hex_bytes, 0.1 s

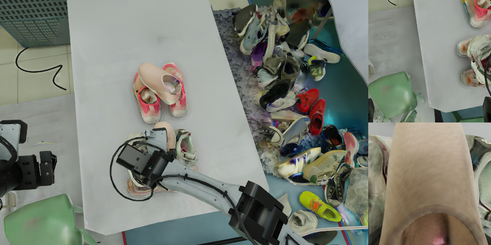R -68 906 230, 4 89 46, 99 -9 9, 56. L -333 627 149, -4 87 49, 100 1 6, 97. Camera 1052, 0 93 36, 100 0 0

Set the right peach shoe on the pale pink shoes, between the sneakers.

8047F78047FA80D7F5823800800800800800800000
